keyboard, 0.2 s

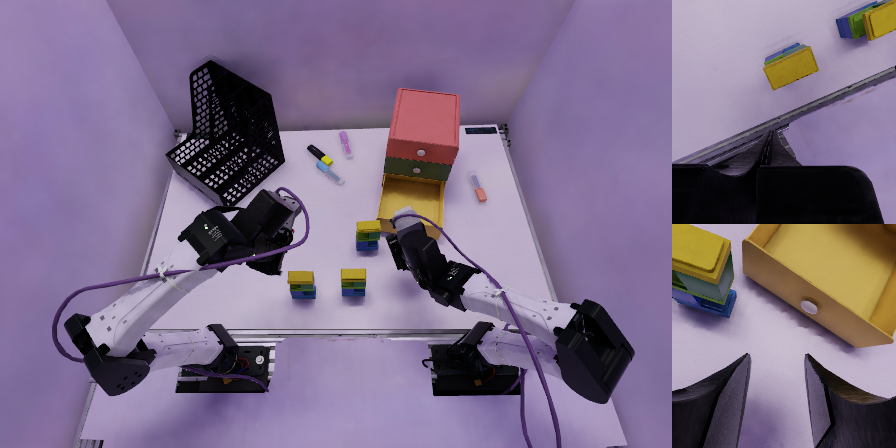R 156 851 451, -19 49 85, 92 -21 33, 43. L -142 730 341, 23 89 40, 91 -5 -41, 0. Camera 952, -2 86 52, 100 2 0

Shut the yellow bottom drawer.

R> d5 f20 w4 i3 e6 j2 L> s1
